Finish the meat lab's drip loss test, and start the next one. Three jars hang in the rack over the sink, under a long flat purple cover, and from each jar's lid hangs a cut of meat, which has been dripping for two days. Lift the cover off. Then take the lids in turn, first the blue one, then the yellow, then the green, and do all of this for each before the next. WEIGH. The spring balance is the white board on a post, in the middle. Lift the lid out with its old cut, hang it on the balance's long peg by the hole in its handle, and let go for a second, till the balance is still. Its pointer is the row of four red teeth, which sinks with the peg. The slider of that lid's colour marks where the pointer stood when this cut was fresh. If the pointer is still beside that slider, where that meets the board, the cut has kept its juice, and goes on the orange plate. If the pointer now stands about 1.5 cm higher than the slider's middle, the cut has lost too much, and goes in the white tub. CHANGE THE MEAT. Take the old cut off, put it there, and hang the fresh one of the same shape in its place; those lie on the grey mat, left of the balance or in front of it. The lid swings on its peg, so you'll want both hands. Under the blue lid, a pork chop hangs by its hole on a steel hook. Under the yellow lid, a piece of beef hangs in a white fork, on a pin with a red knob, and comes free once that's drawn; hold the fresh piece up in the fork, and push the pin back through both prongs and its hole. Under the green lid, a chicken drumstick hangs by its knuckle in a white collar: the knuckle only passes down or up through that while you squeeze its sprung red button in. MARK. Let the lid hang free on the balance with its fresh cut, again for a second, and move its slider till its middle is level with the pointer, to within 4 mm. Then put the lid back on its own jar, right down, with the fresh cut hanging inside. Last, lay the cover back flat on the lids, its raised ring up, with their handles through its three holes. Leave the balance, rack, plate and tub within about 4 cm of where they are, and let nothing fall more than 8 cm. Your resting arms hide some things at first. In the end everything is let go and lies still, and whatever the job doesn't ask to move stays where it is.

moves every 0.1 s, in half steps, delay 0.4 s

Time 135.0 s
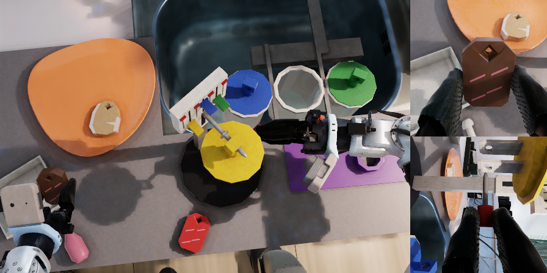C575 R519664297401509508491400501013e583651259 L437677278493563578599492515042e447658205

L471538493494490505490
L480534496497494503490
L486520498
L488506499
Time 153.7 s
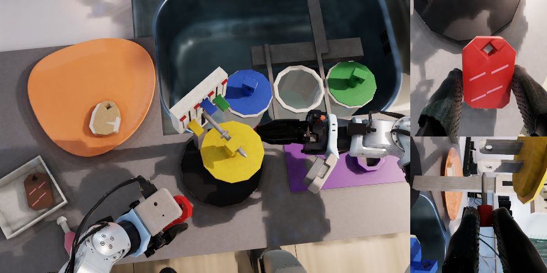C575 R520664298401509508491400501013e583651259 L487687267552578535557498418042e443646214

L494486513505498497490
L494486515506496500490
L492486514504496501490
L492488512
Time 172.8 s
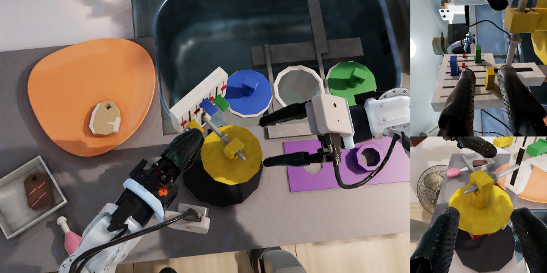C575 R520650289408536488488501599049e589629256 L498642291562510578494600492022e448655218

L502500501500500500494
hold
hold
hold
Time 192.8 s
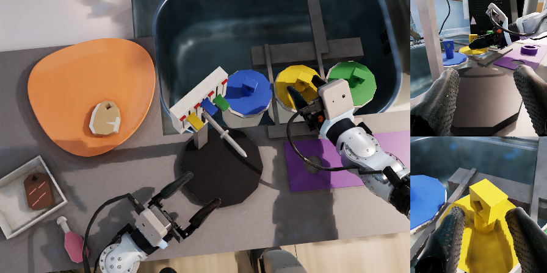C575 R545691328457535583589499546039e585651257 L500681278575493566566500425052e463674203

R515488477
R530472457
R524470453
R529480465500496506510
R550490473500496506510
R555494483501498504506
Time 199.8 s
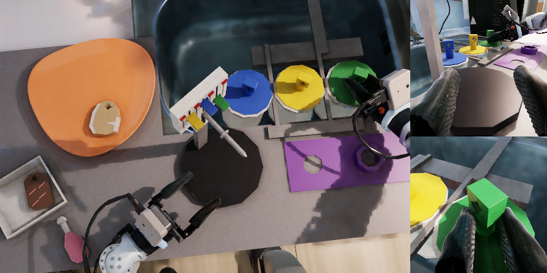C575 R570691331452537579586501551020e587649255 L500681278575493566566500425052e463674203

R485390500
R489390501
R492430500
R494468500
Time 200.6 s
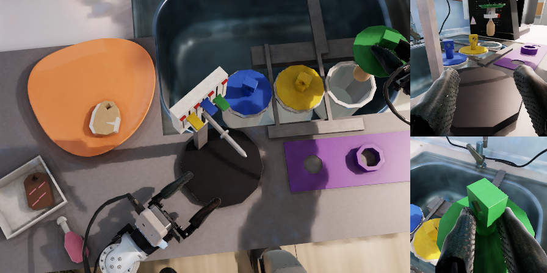C575 R570659331452538579586500552020e594630250 L500681278575493566566500425052e463674203

R497486503
R499486504
R499486504
R499486504
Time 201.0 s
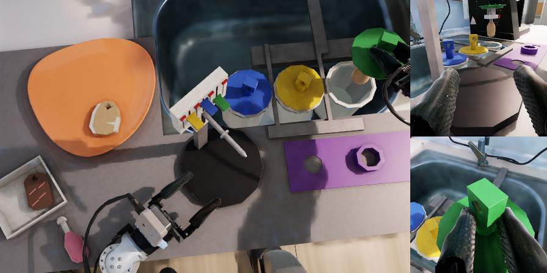C575 R570659331452539578585501552020e594630250 L500681278575493566566500425053e463674203

R497486503
R499486504
R499488504
R499490504
R499490504
R497490503
R497490503
R497490503
R497490503
R497490503
R497490503
R497490503
R497490503
R498492501
R499494502
R498496501
hold
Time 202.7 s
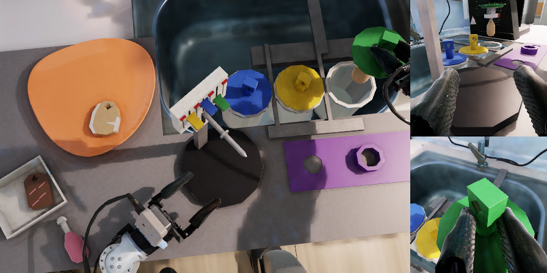C575 R569658331452538579585501552020e594629250 L500681278575493566566500425053e463674203

hold
hold
R474484488502486501490
R450470477500470500490
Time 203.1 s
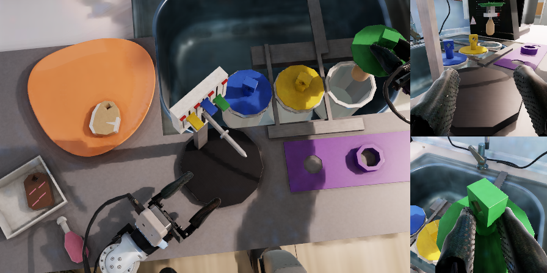C575 R569658331452538579585500552020e594629250 L500681278575493566566500425053e463674203

R456476479500474500490
R457478477499474498490
R450474471499468498490
R461478478499474498490
R459478475499472498490
R448476472497468497490
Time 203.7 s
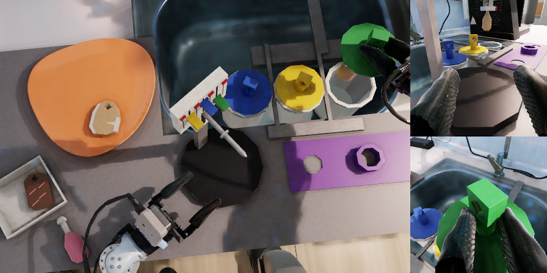C575 R562653328440536572577502564020e593628250 L500681278575493566566500425053e463674203

R458482479499476498490
R458486473497474497490
R450484464497468497490
R459486471499474498490
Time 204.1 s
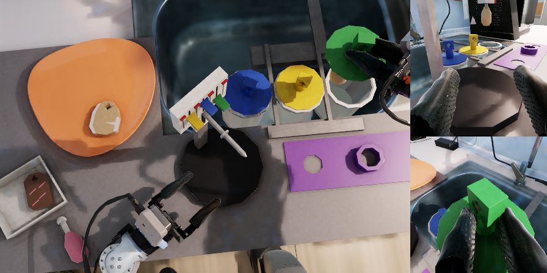C575 R554647324429535561566501575020e593627251 L500681278575493566566500425053e463674203

R457496462498474499490
R452502450496470499490
R459502456498474499490
R463508449499474498490
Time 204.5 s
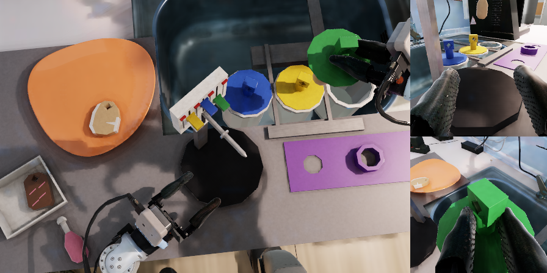C575 R546643320420535548552501586020e592626253 L500681278575493566566500425053e463674203

R461514441501474498490
R460516436500472500490
R455516433499472502490
R456518429498472501490
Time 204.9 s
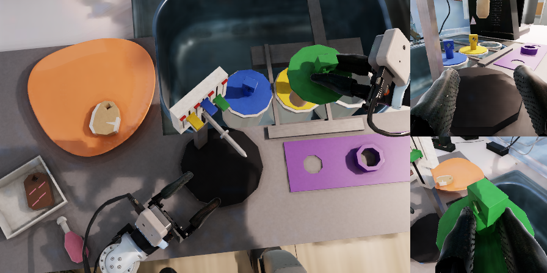C575 R539642313413536535538502592020e591626253 L500681278575493566566500425053e463674203

R458518429498472501490
R458520429498472501490
R459522427498472501490
R460524430498474501490
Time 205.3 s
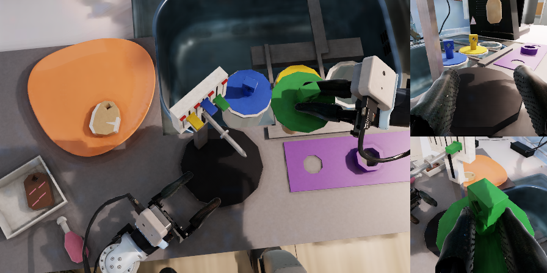C575 R532645302409537521523501597020e593626251 L500681278575493566566500425053e463674203

R466522440496476501490
R471520450496480499490
R476520460498484499490
R481520465498486499490
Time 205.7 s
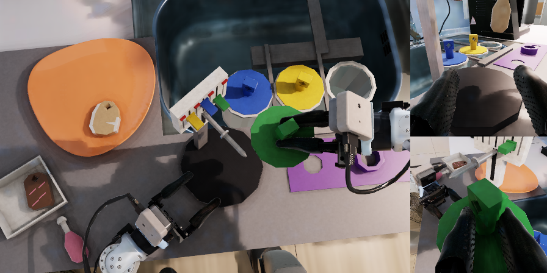C575 R525647290407536505506501600020e593625249 L500681278575493566566500425053e463674203

R484518470498488499490
R488516476497490497490
R493514481497494497490
R490514491497496497490
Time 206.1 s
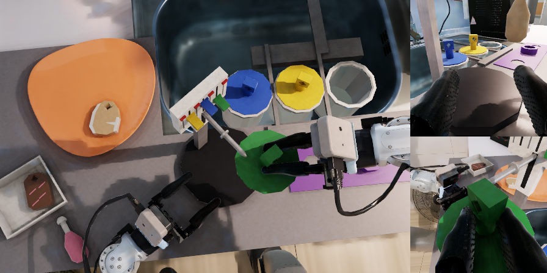C575 R520649281406535494495502600020e593626250 L500681278575493566566500425053e463674203

R488512499
R486512504497496497490
R488512507
R493512504
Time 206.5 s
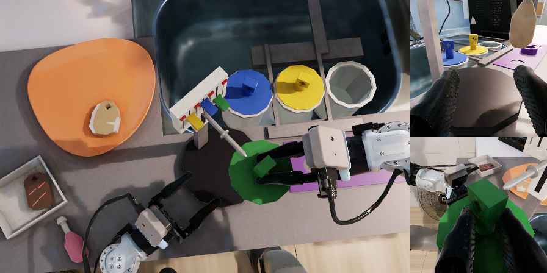C575 R518650278407535490490502600020e593627251 L500681278575493566566500425053e463674203

R498510501
R500510500
R501508498
R499508498
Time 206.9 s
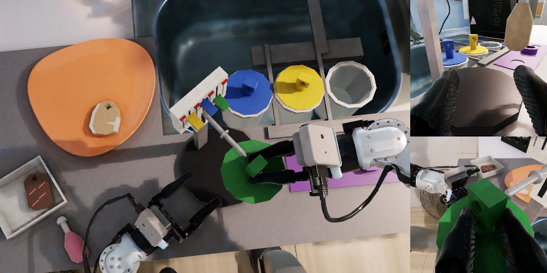C575 R515650279407535488488502599020e592628253 L500681278575493566566500425053e463674203

R499508498
R499508498
R501508498
R499508498
R501506498
R501506498
R501506498
R501506498
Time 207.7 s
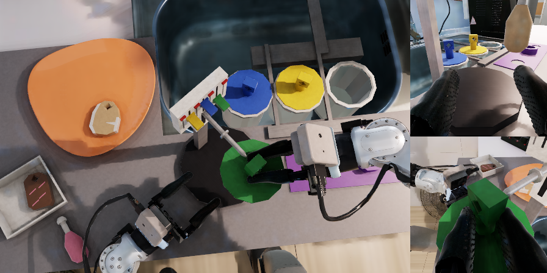C575 R515650279407535488488502599020e591629253 L500681278575493566566500425053e463674203

R501506498
R501506498
R501506498
R501504498
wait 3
R499502504502500501490
R496502507
R493500510
R492500514
R489500516
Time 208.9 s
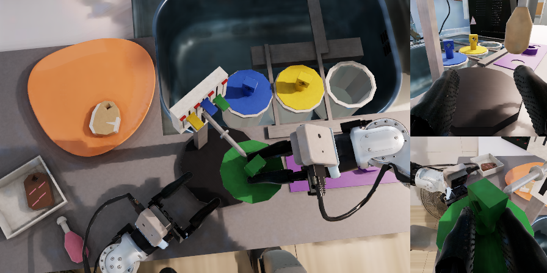C575 R515651279407536488488503599020e591629254 L500681278575493566566500425053e463674203

R489500516
R489498516
R491498516
R492500512
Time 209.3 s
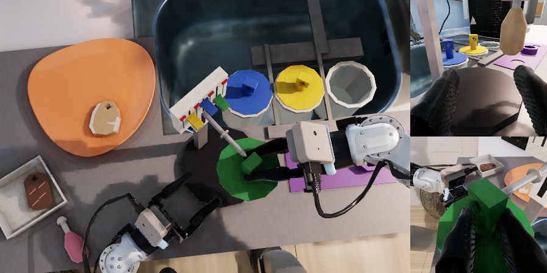C575 R513651281407535488488502599020e590630255 L500681278575493566566500425053e463674203

R492502512
R490500512
R490500514
R490500514
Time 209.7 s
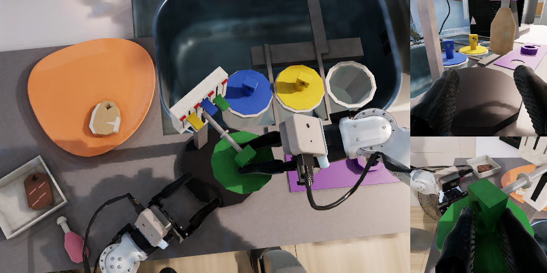C575 R512651283407535488488502599020e588631258 L500681278575493566566500425053e463674203

R490500514
R490500514
R493500510
R496500507
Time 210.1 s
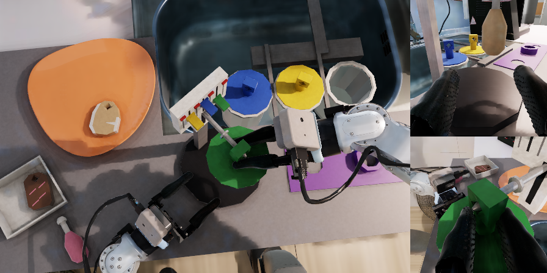C575 R510652285407535488488502599020e587632260 L500681278575493566566500425053e463674203

hold
hold
hold
hold
